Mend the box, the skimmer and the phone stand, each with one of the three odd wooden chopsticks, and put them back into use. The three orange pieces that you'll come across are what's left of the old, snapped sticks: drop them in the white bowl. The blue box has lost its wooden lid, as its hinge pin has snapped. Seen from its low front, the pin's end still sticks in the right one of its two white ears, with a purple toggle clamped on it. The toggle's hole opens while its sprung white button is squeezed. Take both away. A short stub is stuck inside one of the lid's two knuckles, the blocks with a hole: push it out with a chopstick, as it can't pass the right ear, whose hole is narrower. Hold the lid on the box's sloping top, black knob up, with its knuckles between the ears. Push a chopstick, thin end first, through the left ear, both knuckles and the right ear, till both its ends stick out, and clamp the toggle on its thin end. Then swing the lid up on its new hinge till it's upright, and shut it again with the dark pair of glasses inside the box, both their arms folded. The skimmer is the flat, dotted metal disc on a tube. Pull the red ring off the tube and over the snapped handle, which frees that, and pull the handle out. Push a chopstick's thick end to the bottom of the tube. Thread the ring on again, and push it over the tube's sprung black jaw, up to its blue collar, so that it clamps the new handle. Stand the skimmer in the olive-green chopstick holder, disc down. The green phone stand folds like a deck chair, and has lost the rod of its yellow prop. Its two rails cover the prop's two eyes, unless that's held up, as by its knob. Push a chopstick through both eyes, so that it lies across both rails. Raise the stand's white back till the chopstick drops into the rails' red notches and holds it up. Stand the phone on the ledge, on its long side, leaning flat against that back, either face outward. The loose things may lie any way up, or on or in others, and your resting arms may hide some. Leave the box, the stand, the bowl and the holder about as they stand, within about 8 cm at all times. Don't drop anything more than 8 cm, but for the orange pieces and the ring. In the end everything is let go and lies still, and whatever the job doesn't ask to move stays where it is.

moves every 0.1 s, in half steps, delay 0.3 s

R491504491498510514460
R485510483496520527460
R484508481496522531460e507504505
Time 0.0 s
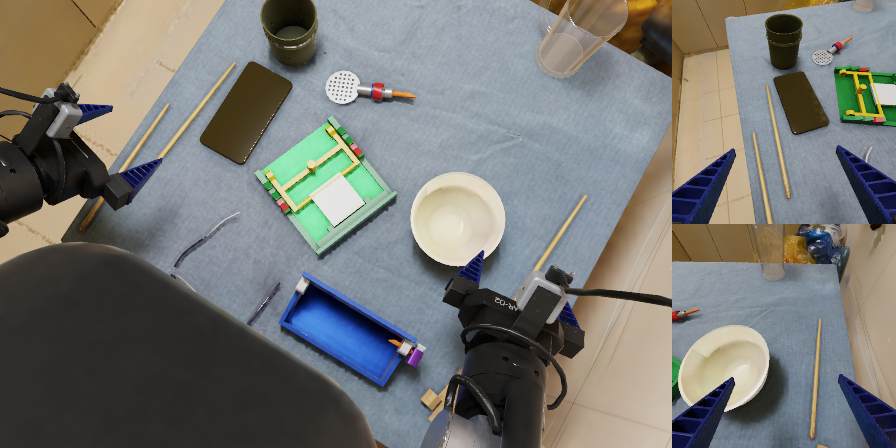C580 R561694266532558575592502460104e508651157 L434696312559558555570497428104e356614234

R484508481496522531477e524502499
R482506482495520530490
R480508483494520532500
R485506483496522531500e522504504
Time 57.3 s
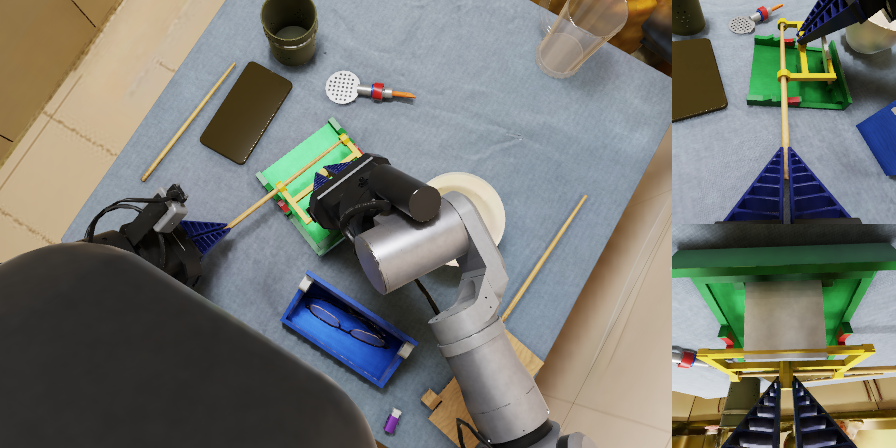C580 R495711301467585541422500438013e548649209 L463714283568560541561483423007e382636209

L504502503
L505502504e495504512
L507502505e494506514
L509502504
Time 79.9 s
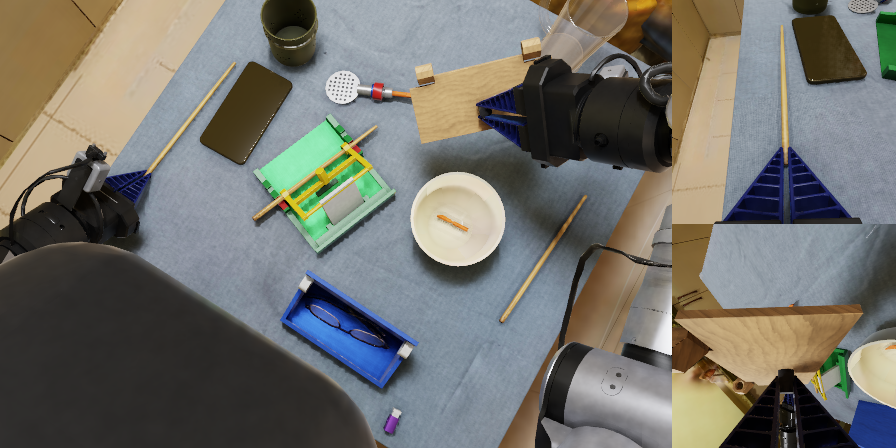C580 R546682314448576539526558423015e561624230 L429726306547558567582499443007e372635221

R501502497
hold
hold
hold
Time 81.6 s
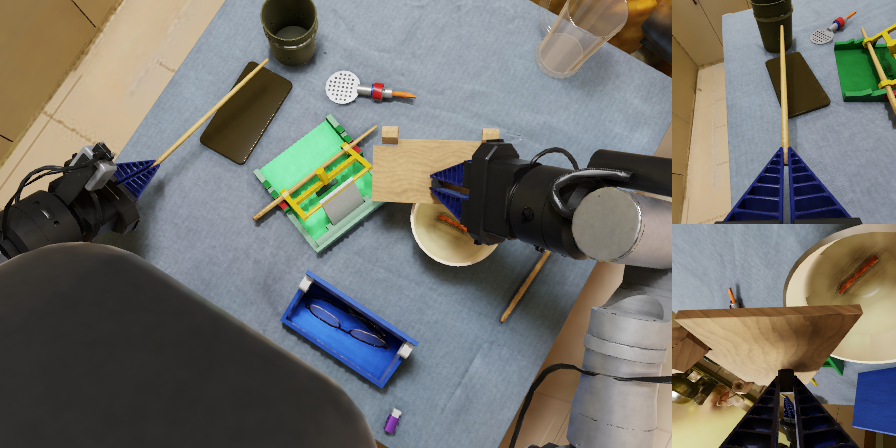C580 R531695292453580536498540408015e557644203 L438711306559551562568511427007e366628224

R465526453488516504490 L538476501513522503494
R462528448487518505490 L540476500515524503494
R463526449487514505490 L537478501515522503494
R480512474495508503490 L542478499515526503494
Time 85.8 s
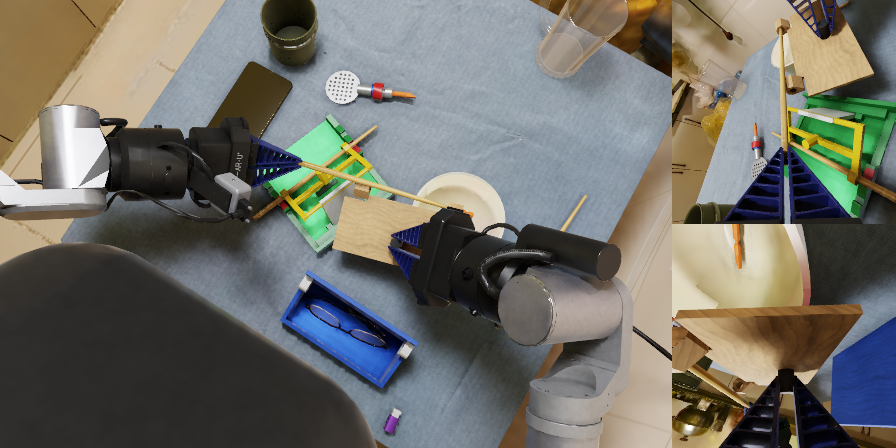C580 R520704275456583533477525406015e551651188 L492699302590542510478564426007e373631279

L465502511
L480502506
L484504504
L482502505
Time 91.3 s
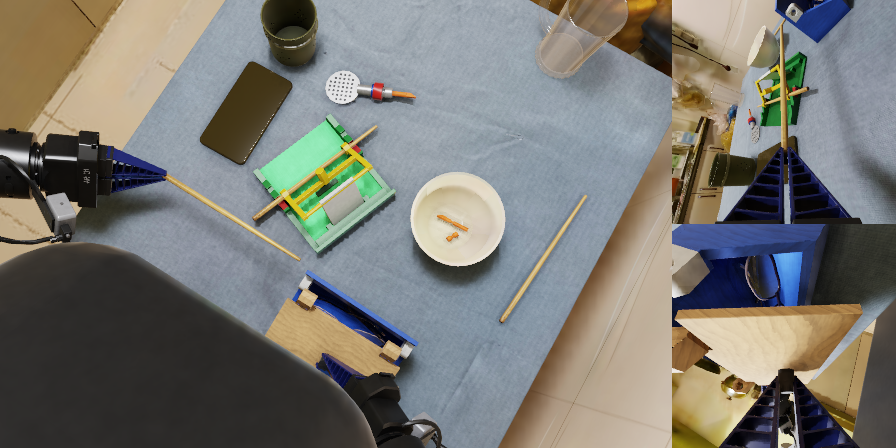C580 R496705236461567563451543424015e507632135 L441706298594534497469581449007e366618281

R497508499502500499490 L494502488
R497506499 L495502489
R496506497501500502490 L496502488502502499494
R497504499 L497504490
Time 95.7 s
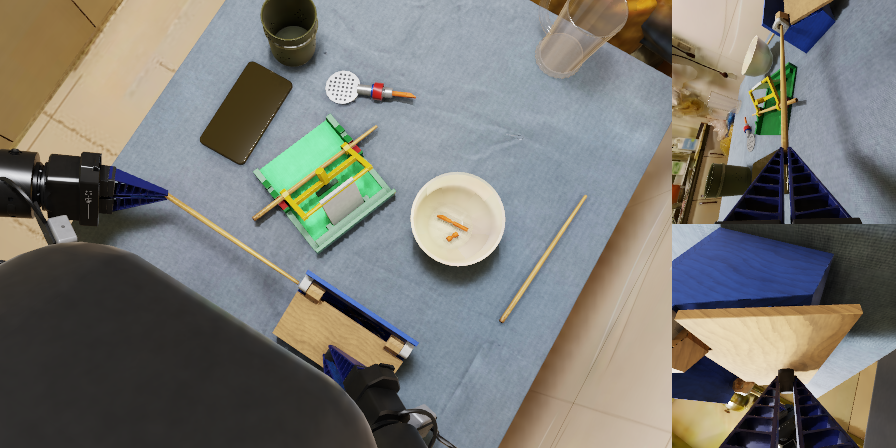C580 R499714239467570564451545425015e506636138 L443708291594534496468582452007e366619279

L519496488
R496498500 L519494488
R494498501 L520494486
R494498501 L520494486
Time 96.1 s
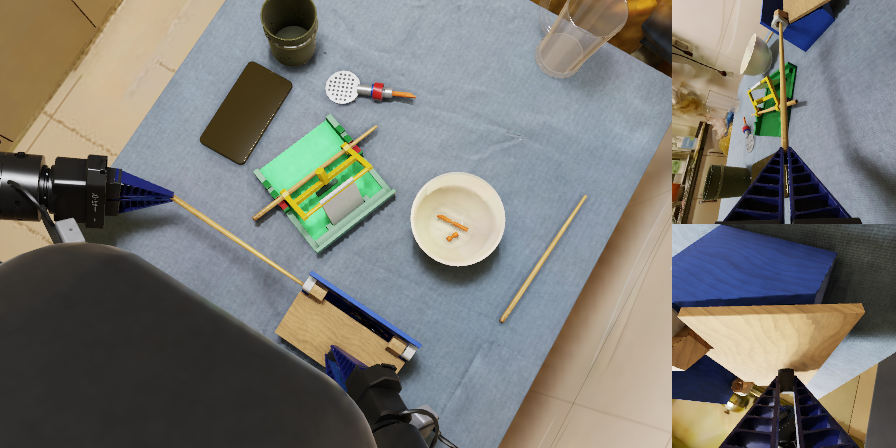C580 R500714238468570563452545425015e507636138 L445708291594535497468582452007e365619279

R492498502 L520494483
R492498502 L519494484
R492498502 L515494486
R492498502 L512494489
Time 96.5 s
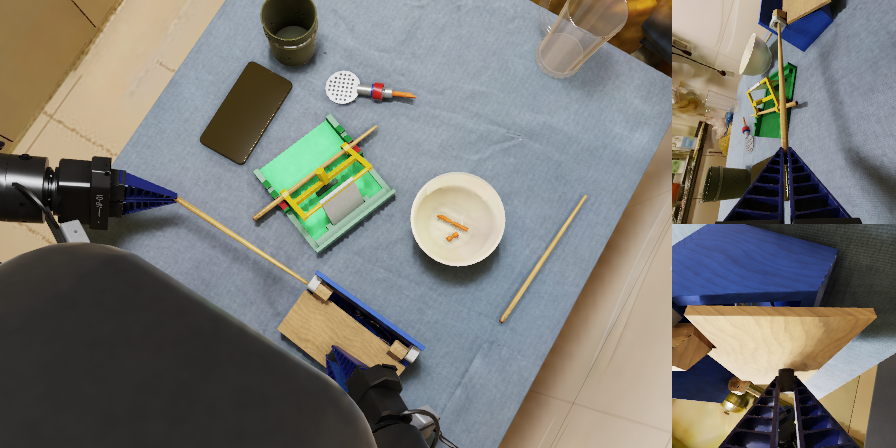C580 R500714238468570563452545425015e507636138 L446708291594535497468582452007e365619279

R492498502 L512494489e504500507
R492498502 L511494490
R492498502 L509494491
R492498502 L509494491
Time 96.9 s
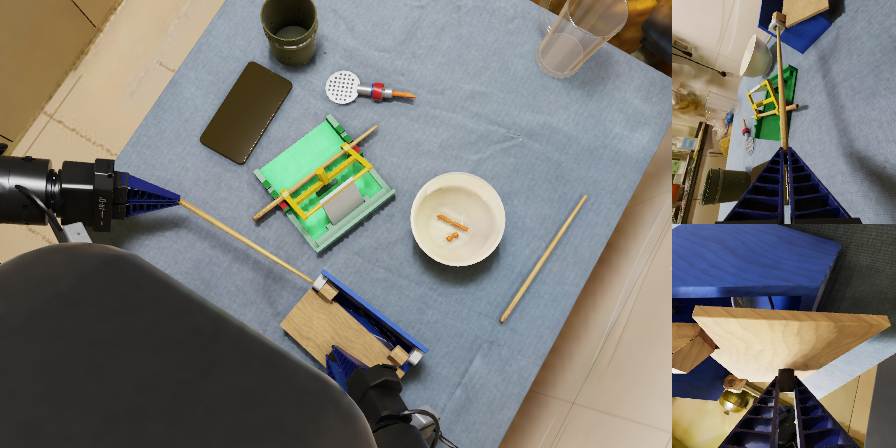C580 R500714238468570563452545425016e507636138 L447708290594535497468582452007e366619279

R492498502 L509494491
R492498502 L509494491
R494498501 L509494491
R494498501 L509496491
R492498502 L509496491
R495498503 L507496492
R495498503 L507496492
R496498502 L507496492
R496498502 L508496494
R496498502 L508496494
R496498502 L507496492
R496498502 L507496492
L507496492
L507496492
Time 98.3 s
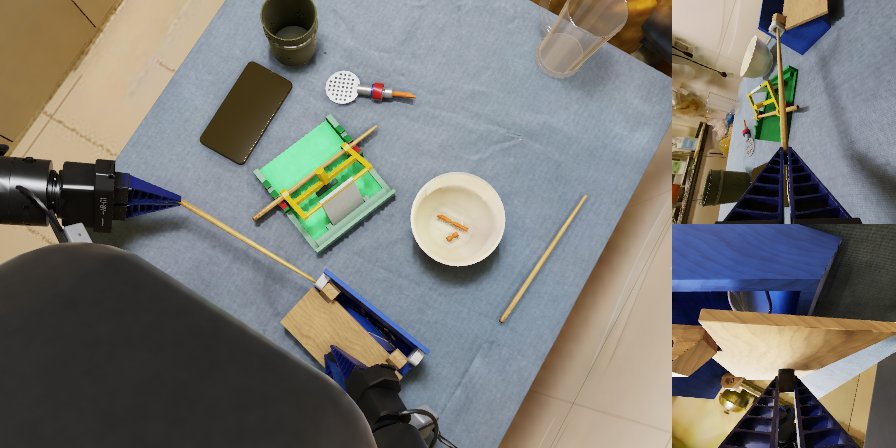C580 R499714238467570563452545425016e507636138 L447708290594534497469582452007e366619279

L507496492
L497498499
L491498505500500500494
L488502508
L487502509
R504500500 L488500511
R504500500 L490500507
R504502498 L494500505
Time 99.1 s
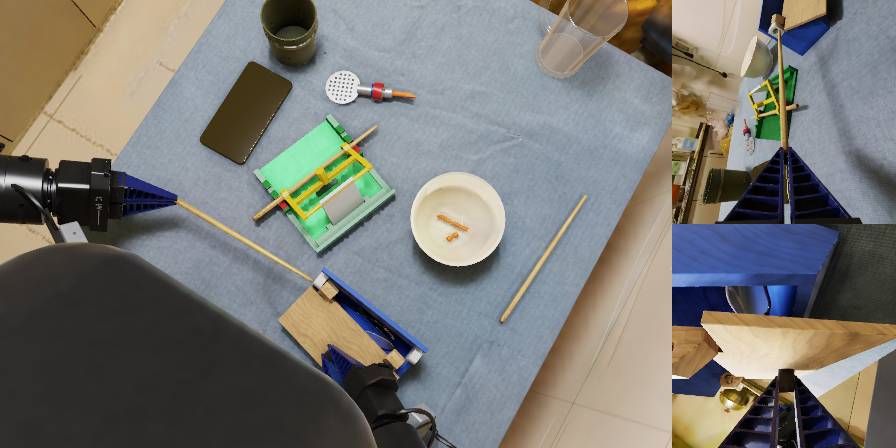C580 R498714239467570564451545425016e507636138 L445708291594534497469582452007e366619279

R504502498 L494500505
L493500508
L491500509
L493500508
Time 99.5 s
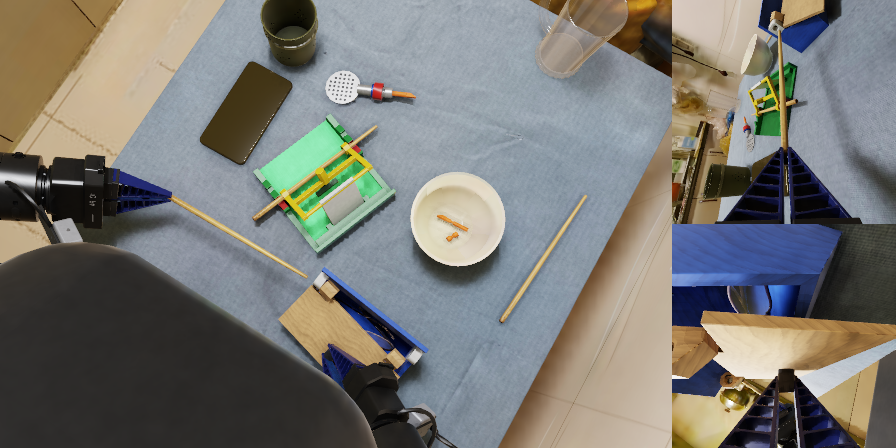C580 R499714239467570564451545425016e507636138 L443708292594534497469582452007e366619280

L496500505
hold
hold
hold
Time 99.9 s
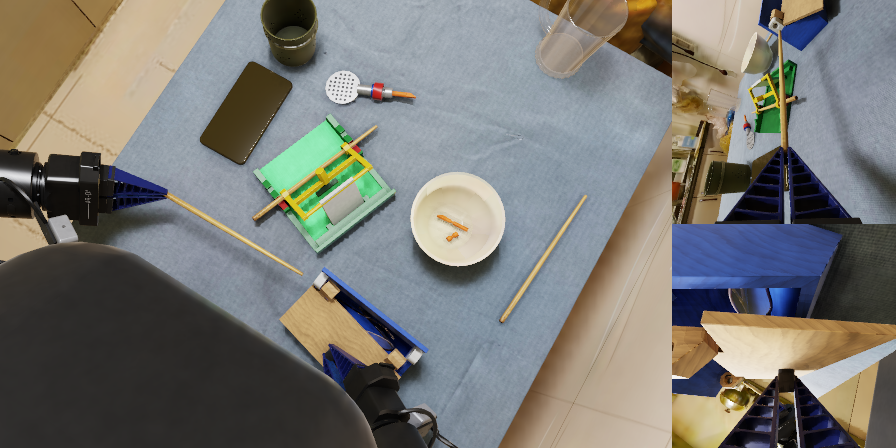C580 R499714239467570564451545425016e507636138 L442708292594534497469582452007e367619281

R498502501 L506500517501506497494
R498500501 L516498532501514497494
R496500502 L522498543503516496494
R495500503 L519498537503514496494
R496500502 L512502523502510499494
R498500501500498500490 L513500512502506499494e520502521
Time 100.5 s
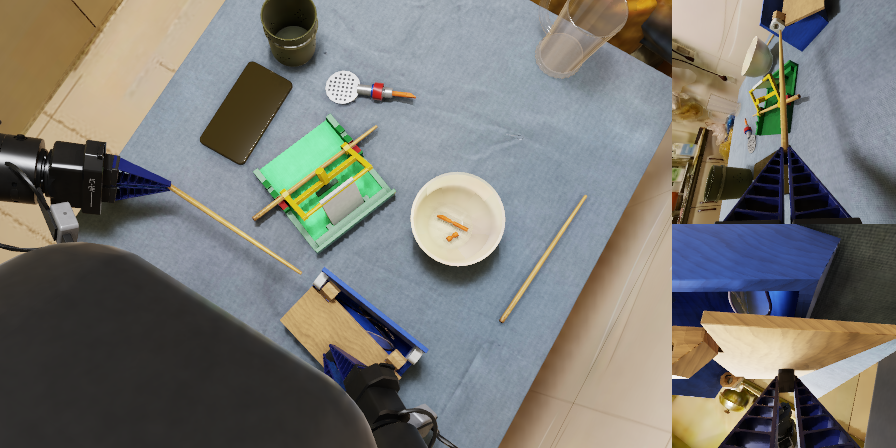C580 R499714239467570564452545425016e507636138 L444707297594532489466582454007e369620283

R501500502500494500490 L516500505499504498494e517502520
R503500501500492500490 L515500499
R503500501500494500490 L515500494
L511500495
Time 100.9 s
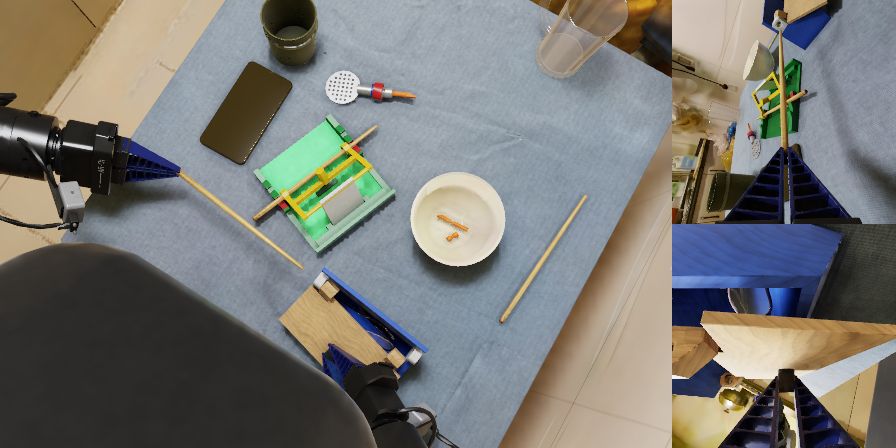C580 R499714239466570563453545424016e508637138 L447707300593532484465583457007e373622287

R502500499500496500490 L509498495
L509500495
R503500501500496500490 L510500493
Re516502501 L505500497
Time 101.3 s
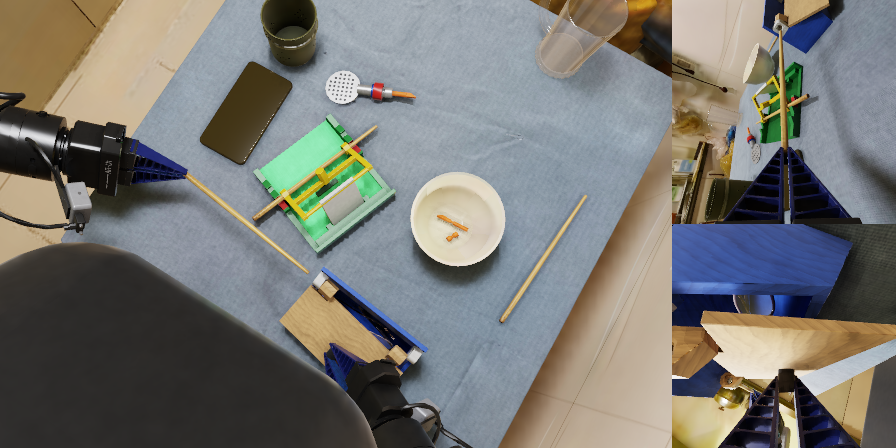C580 R499714239464570562455545423016e510637139 L449707299593532484464583457007e374622288

R503500501500496500490 Le505496511
R502500499499494503490 Le507496510
R504500500499492503490
R506502499500494500490
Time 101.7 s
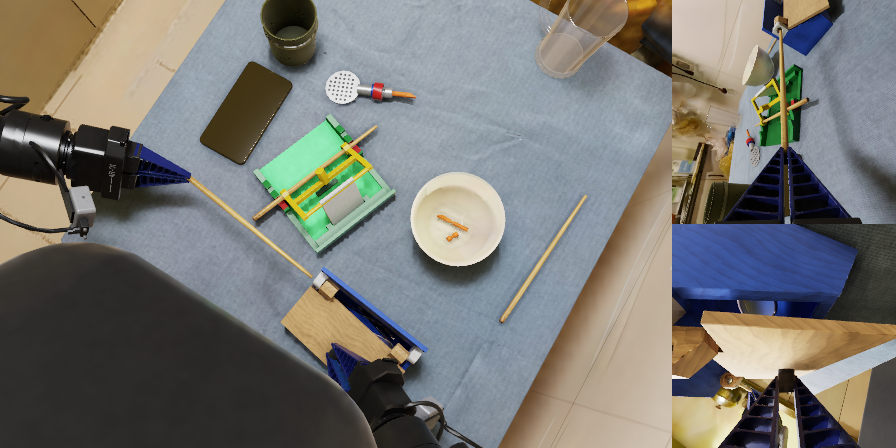C580 R500714239462570561457545422016e513638139 L450707299594532484465583457007e374622289

R507502501499494498490
R504502500500494500490
R505500502
hold
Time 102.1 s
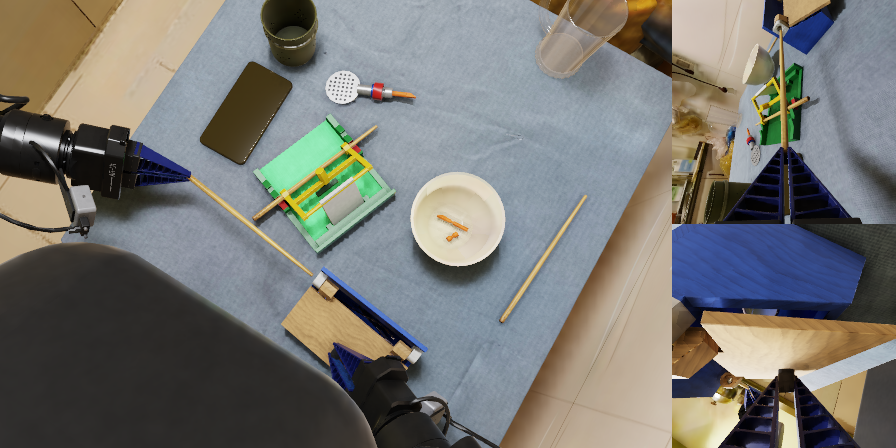C580 R501714239459570559461545420016e516639140 L450707299594531484465583457007e375621289

hold
hold
L502498499
L504496498
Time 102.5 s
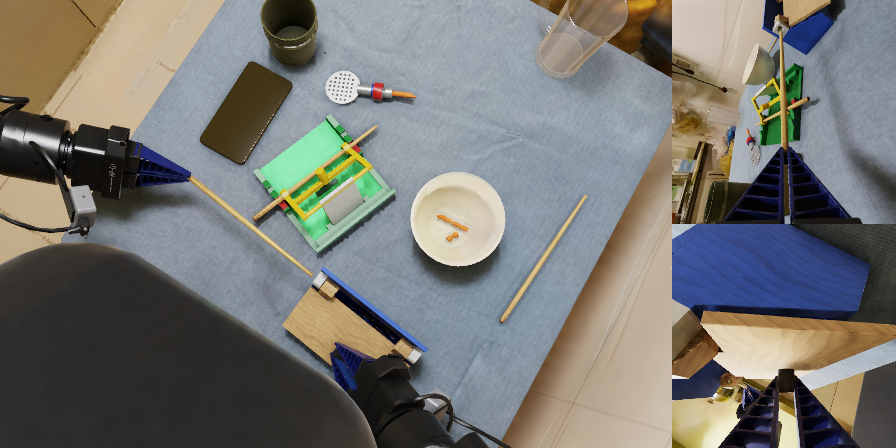C580 R501714239459570559462545420016e518639140 L450707298594531484465583457007e375621289

L505498497
L507500496
L505500497
L505500497
L507500496
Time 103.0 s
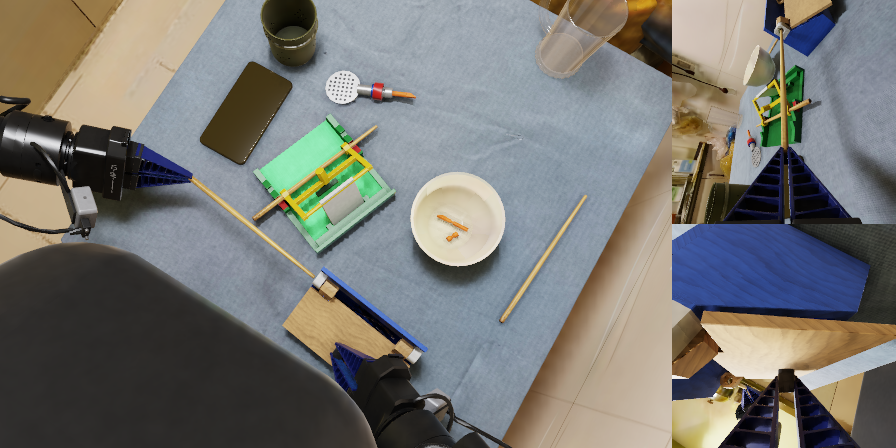C580 R501714239459570559462545419016e518639140 L451707298594531484465583457007e374621289

L504500498
L504500498
L505500497
L505500497
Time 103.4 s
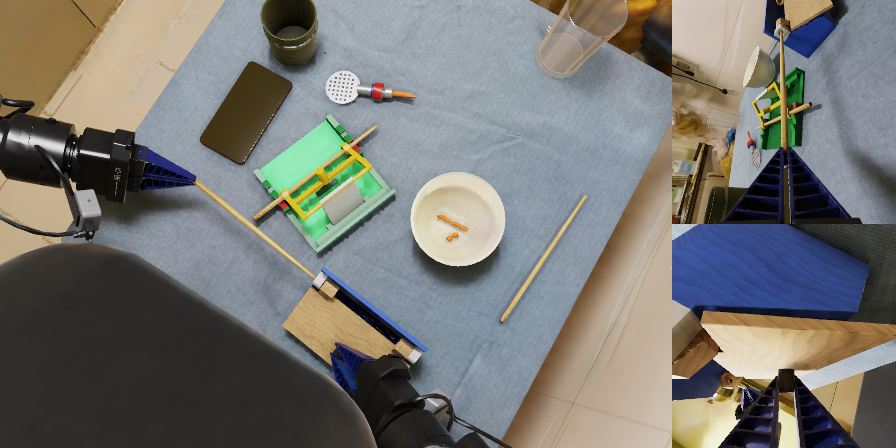C580 R501714239459570559462545419016e518639140 L452707297594531484465583457007e374621289

hold
hold
hold
hold
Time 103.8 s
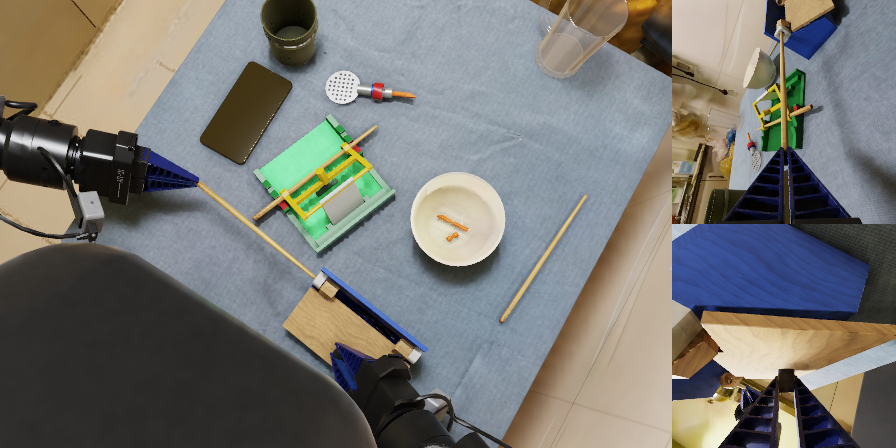C580 R501714239459570559462545419016e518639140 L453707296594531484465583457007e374621289

L503502496
L506500495
L508500494
L508500494
L504500495
L506500495
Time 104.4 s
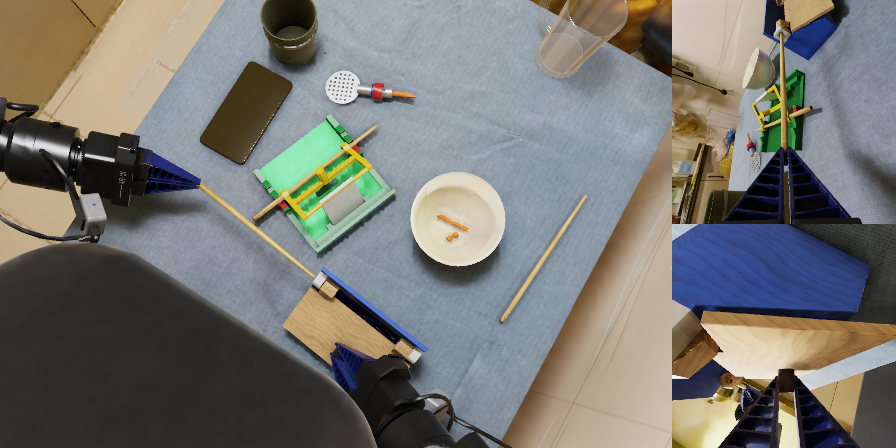C580 R501714239459570559462545419016e518639140 L454707296594531484465583457007e374621289

L507500496
L507500496
L504500498
hold
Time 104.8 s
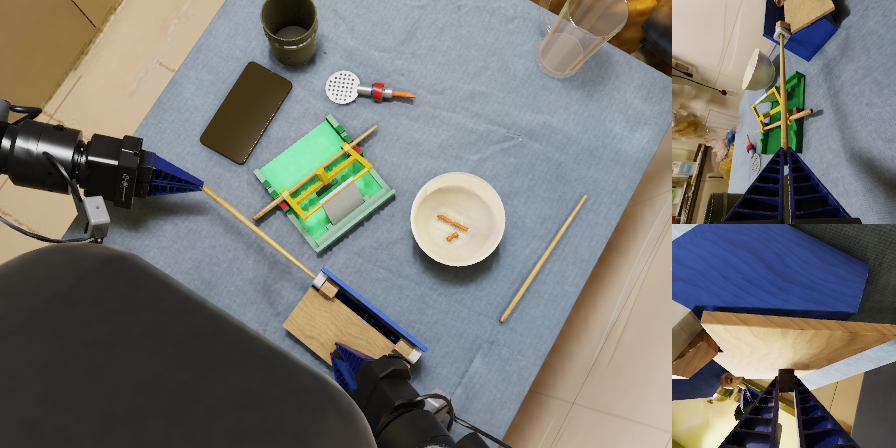C580 R501714239459570559462545419016e518639140 L455707295594532484465583457007e374621289

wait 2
L501500497
L499500494498498501494
L512500485
L523500479
L530498476
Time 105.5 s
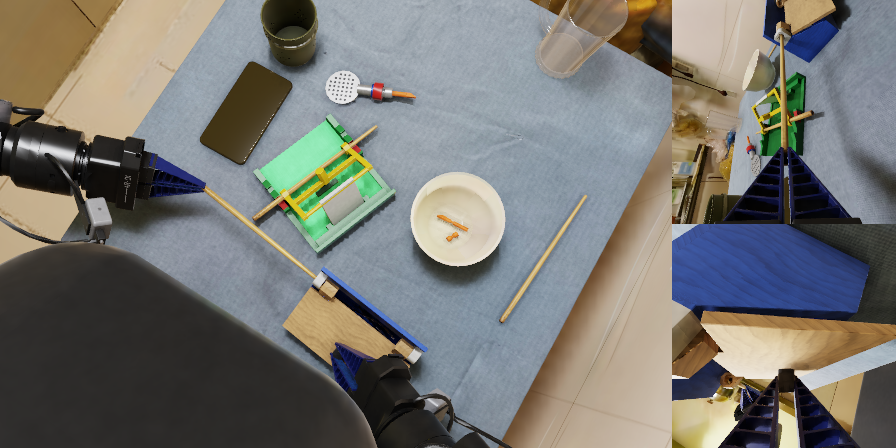C580 R501714239459570559462545419016e518639140 L456707294594531484465583456007e374621289

L532500475
L532500475
L532498475
L531498473
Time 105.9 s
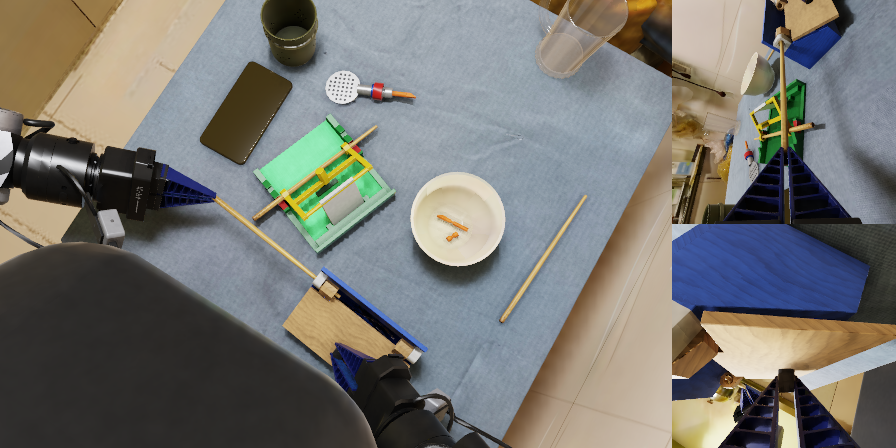C580 R501714239459570559462545419016e518639140 L461707290594532485465583456007e374621288

L531498473
L530498476
L530498476
L520500486
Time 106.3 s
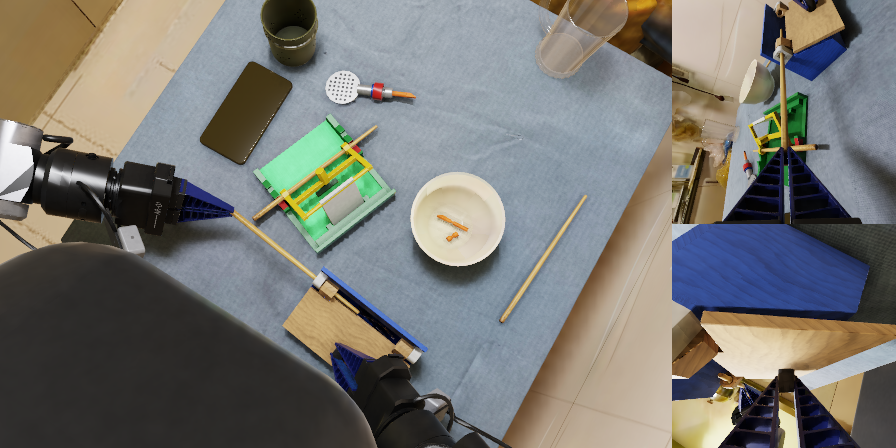C580 R501714239459570559462545419016e518639140 L467707285594532485465583456007e374623287

L516500487
L518500486
L519498484
L511498490
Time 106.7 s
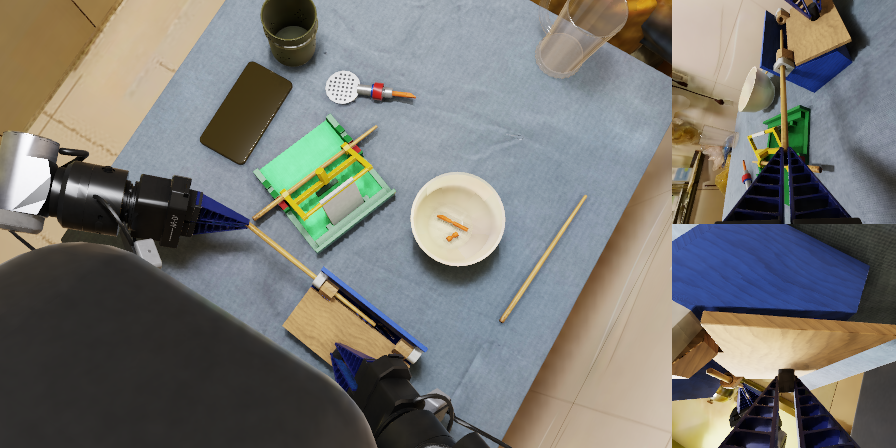C580 R501714239459570559462545419016e518639140 L472707281594532485465583456007e375625287

L509500491
L511500490
L509500491
L508500494
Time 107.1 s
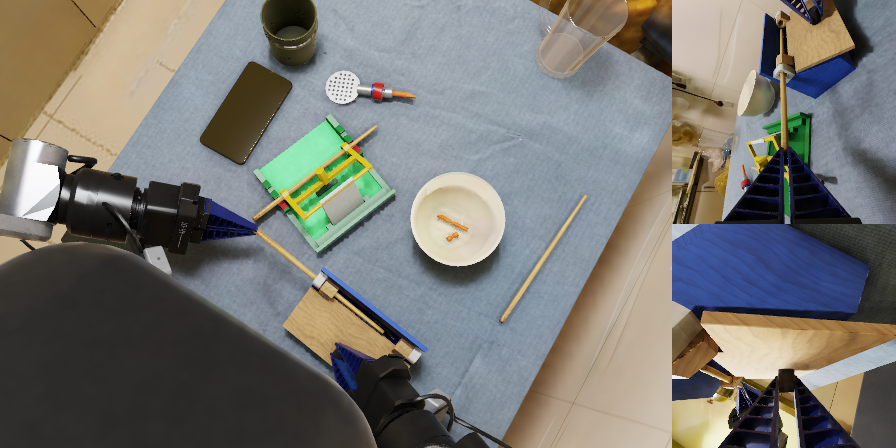C580 R501714239459570559462545419016e518639140 L475707279594532485465583456007e375626286

L508500494
L508500494
L507500492
L504500495
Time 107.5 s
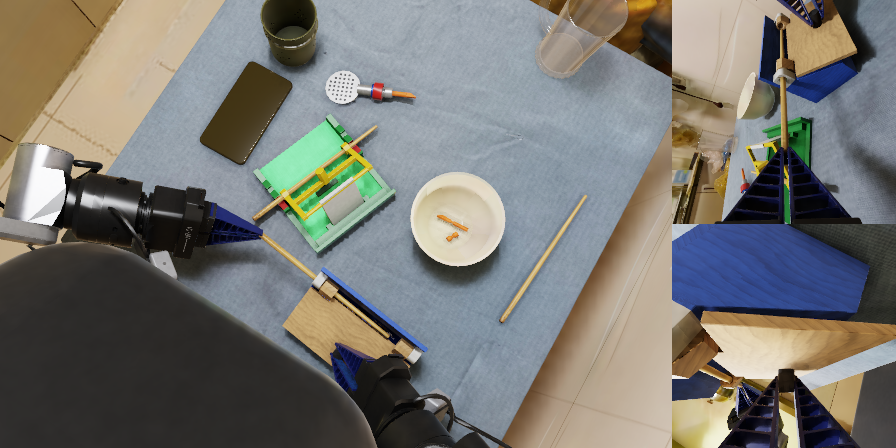C580 R501714239459570559462545419016e518639140 L477707277594532485465583456007e375627285

hold
hold
hold
hold
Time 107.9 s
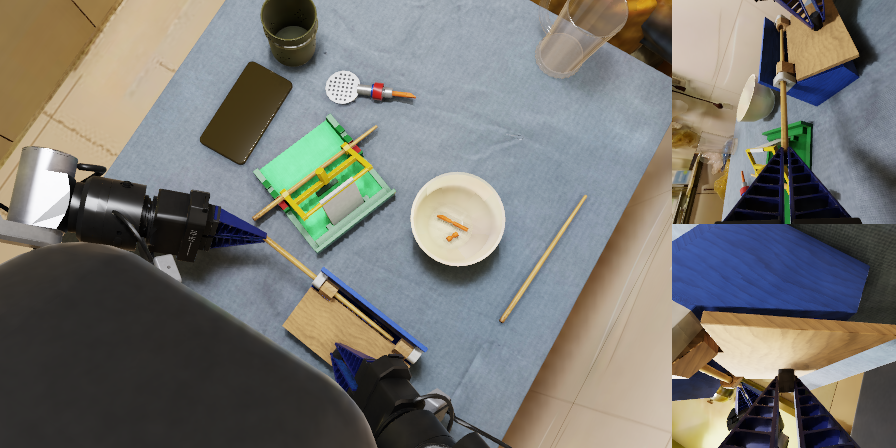C580 R501714239459570559462545419016e518639140 L478707277594532485465583456007e375628285

L501500497
hold
L505500493
L509500491
L509500491
L504500495
L504500495
L508500494
L508500494
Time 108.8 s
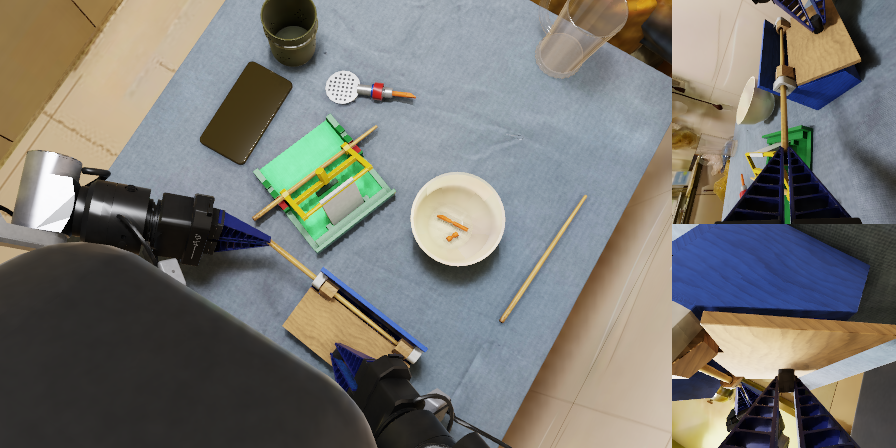C580 R501714239459570559462545419016e518639140 L479707275594532485465583456007e376629285

L506500495
L503500496
hold
hold
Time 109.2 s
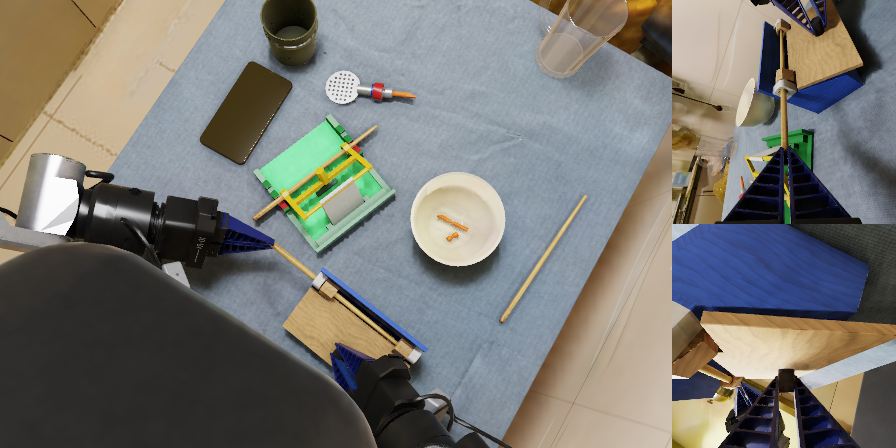C580 R501714239459570559462545419016e518639140 L481707274594532484465583456007e376629284

hold
L501500497498498501494
L501502497
L506502495
L510500493
L509500491
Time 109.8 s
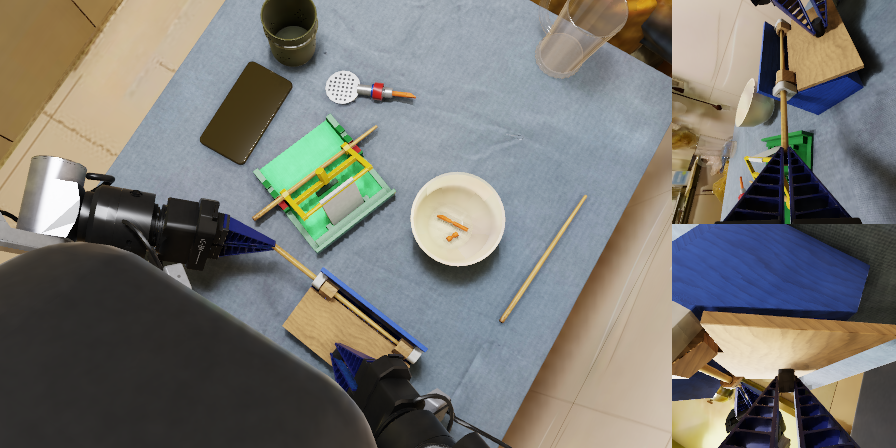C580 R501714239459570559462545419016e518639140 L481707274594532485465582455007e376630284

L507500492
L508502494
L508502494
L508500494
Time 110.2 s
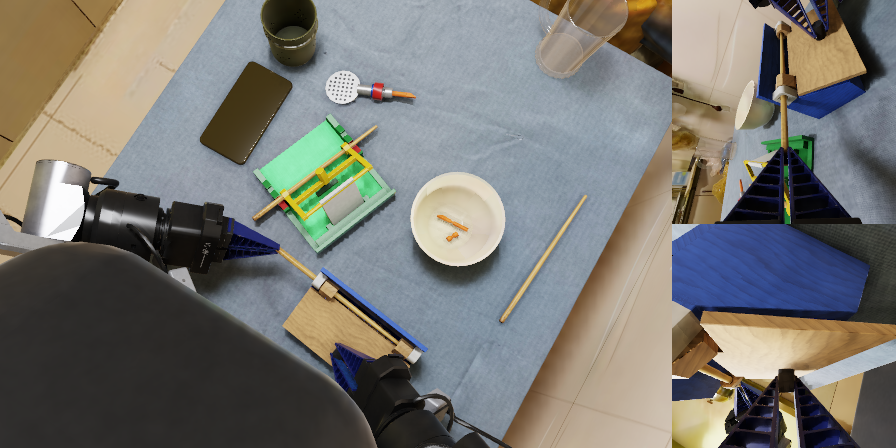C580 R501714239459570559462545419016e518639140 L483707272594532485465582455007e376631283

L508500494
L504502495
hold
hold
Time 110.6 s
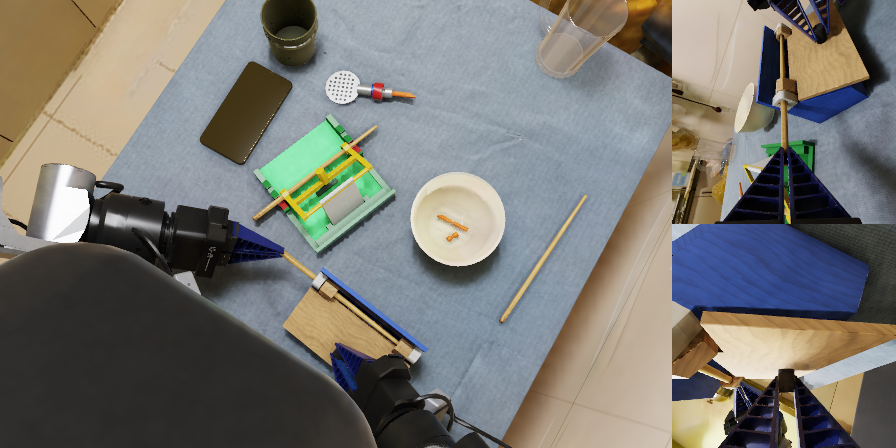C580 R501714239459570559462545419016e518639140 L484707271594532485465582455007e376632282

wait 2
L500500500
L502500499
L508500494
L514500488
L518500486
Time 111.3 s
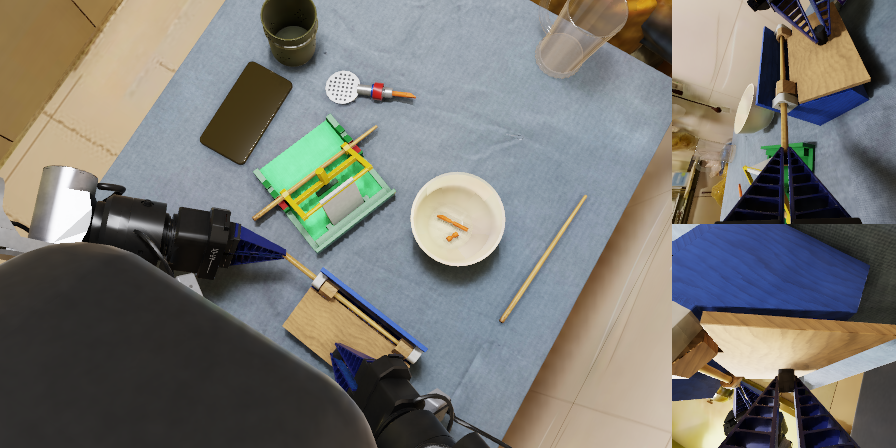C580 R501714239459570559462545419016e518639140 L485707271594532485465582455007e377632282

L518500486
L509498491
L508498494
L510500493
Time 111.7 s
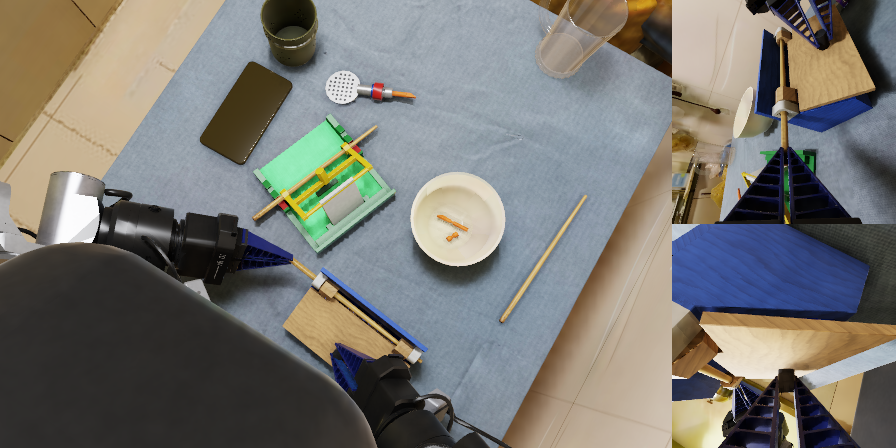C580 R501714239459570559462545419016e518639140 L488707268594532485465582455007e377634281

L511500490
L506498495
L506498495
L508498494
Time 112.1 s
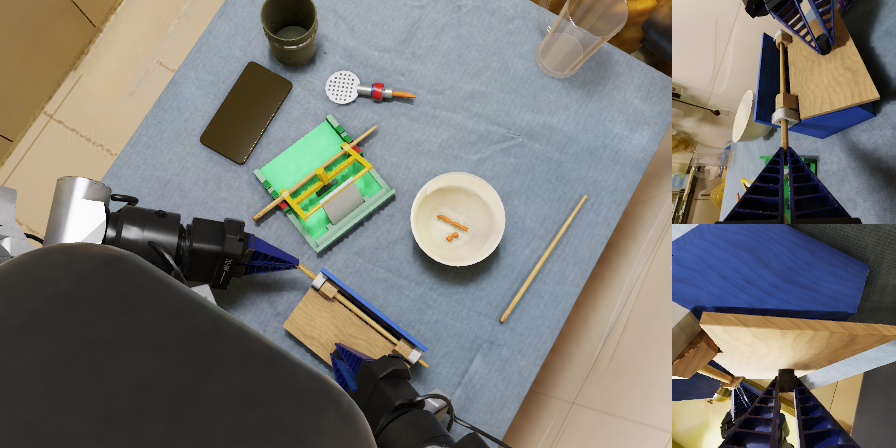C580 R501714239459570559462545419016e518639140 L489707267594532485465582455007e378635280

L509500491
L507500492
L506498495
L503498496
